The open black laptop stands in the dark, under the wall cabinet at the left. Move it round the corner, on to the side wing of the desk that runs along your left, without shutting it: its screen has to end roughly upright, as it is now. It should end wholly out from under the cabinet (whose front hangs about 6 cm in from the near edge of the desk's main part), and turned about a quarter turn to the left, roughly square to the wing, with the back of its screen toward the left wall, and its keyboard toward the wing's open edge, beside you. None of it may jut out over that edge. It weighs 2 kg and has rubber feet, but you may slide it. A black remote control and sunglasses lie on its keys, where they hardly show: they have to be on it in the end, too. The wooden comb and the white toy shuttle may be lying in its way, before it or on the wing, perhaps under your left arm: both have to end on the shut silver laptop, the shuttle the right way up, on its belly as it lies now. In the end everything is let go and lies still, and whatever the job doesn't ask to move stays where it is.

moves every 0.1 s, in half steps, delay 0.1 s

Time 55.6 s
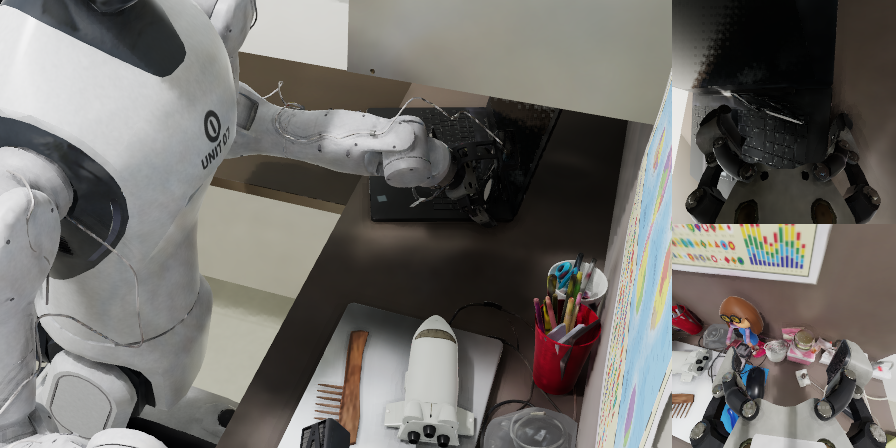C539 R516673342597525493493500400121e406701389 L568735557567563539509545411120e449691551

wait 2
L501472496
L499444494
L494422503493504493500
L487418510484508490500
L473438533478510489500
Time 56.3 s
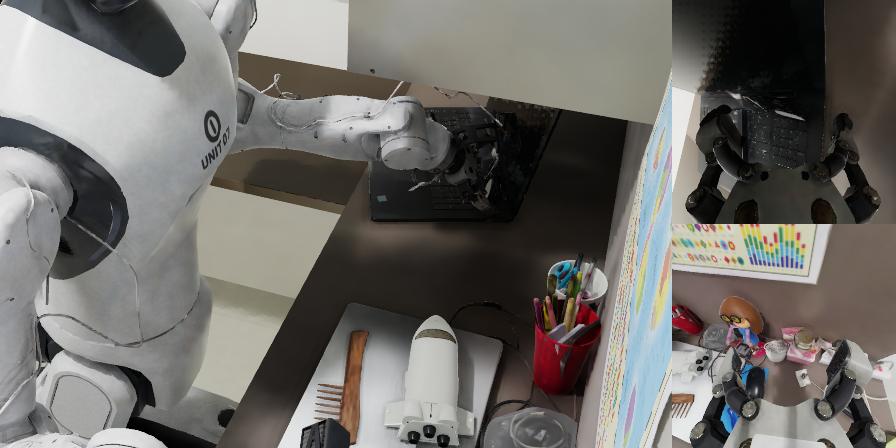C539 R516673342597525493493500400121e406701389 L567722556570564532507538408120e445689554

L467458548474512486500
L453484586472510490500
L443496614471508494500
L440506639476502500500
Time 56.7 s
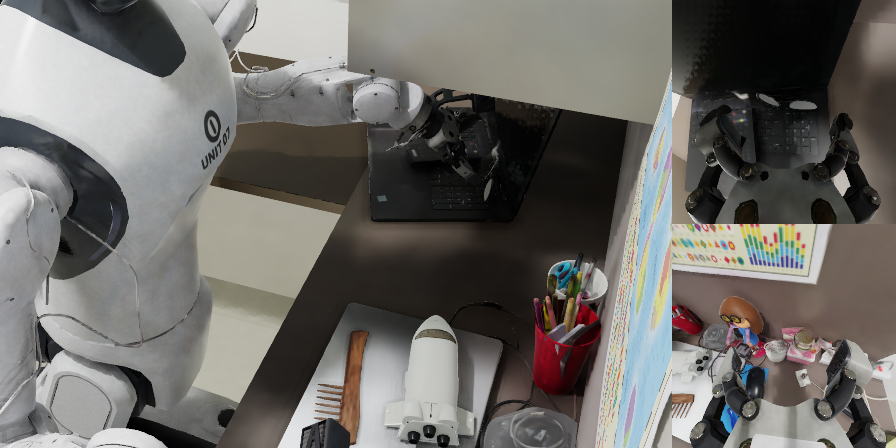C539 R516673342597525493493500400121e406701389 L560717568577563510499516401120e434683559

L443512642478502503500
L447514640479502505500
L449514641479500505500
L448514637477496506500
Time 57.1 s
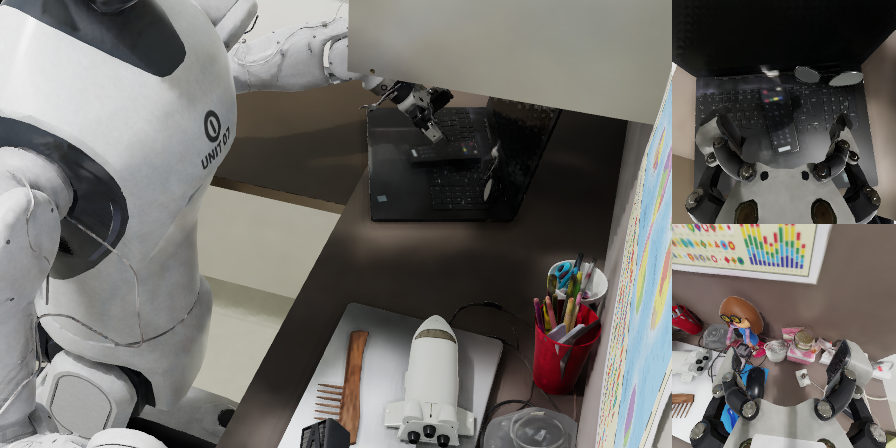C539 R516673342597525493493500400121e406701389 L549720593576565495495498400120e430677565

L450512635473494508500
L454514624473494508500
L459514616475492508500
L467526590477492508500
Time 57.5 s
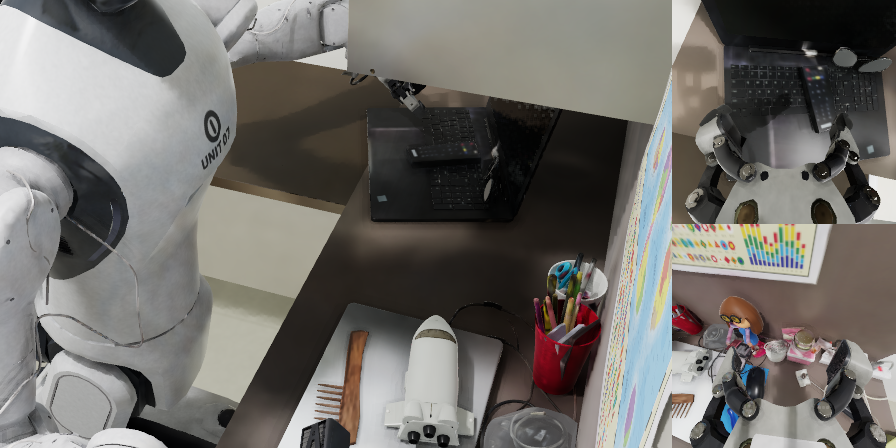C539 R516673342597525493493500400121e406701389 L540723617573567483498478403120e436670574

L475534575483494507500e558462538
L486540543488496504500e544474526
L491540524494498503500
L497522507
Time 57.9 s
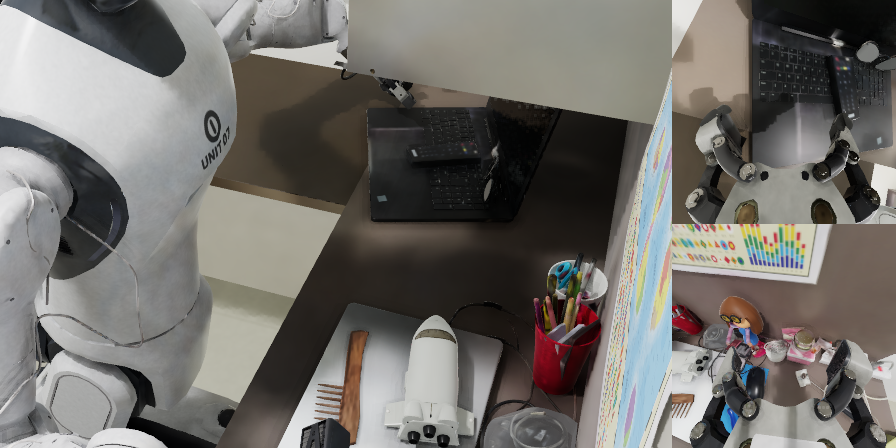C539 R516673342597525493493500400121e406701389 L536731626571567479501469405120e445665579

L502504502
L504496501
L504496501
L502496500
L502498500
hold
